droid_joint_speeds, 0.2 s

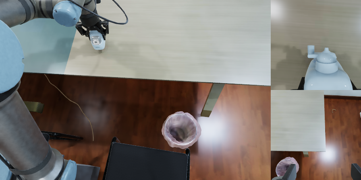R joints -66 -52 -115 -75 78 15, 385 -466 414, 53 -1 -85, 9 -99 6, 87. L joints -87 -115 -99 -57 91 -7, 603 331 68, 0 0 -100, 18 -98 0, 60. Camera 76 0 765, 38 14 -91, 18 -98 -8

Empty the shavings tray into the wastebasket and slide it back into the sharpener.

[1.00, 0.24, -0.58, 0.57, -0.66, 0.00, 0.16, -0.02, 0.16, 0.07, -0.16, -0.11, 1.00, 0.76]
